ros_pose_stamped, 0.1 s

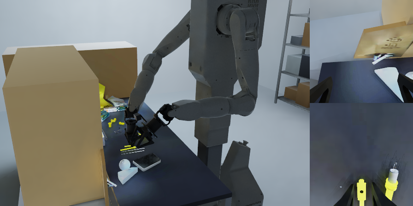R 508 -94 13, 0 0 -100, 6 100 0, 23. L 603 279 224, 80 5 -59, -4 -99 -14, 89. Base. Camera 985 1445 869, -36 -87 -34, -92 38 0
right_pose: {position: {x: 0.5080, y: -0.0940, z: 0.0132}, orientation: {x: 0.031, y: 1.000, z: -0.001, w: 0.002}}
right_gripper: {position: 0.0233}
left_pose: {position: {x: 0.6028, y: 0.2787, z: 0.2245}, orientation: {x: -0.891, y: 0.047, z: -0.448, w: 0.053}}
left_gripper: {position: 0.0893}
base: {forward: 0.0000, left: 0.0000, turn_left: 0.000}

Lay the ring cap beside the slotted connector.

right_pose: {position: {x: 0.5057, y: -0.0914, z: 0.0159}, orientation: {x: 0.028, y: 1.000, z: 0.000, w: 0.001}}
right_gripper: {position: 0.0248}
left_pose: {position: {x: 0.6028, y: 0.2788, z: 0.2247}, orientation: {x: -0.891, y: 0.047, z: -0.449, w: 0.053}}
base: {forward: 0.0000, left: -0.0002, turn_left: 0.000}
